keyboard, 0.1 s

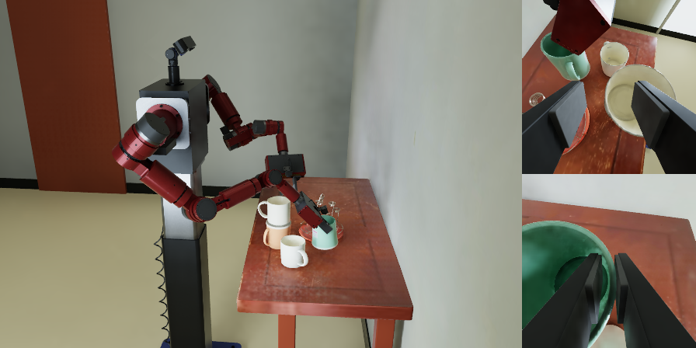R 240 766 1528, 70 71 0, 4 -4 -100, 11. L 107 683 1678, 11 76 -65, -98 -2 -18, 44. Camera 904, 0 34 94, 100 0 0

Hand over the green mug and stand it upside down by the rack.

R> d6 r31 w2 i6 l6 x11 L> x1
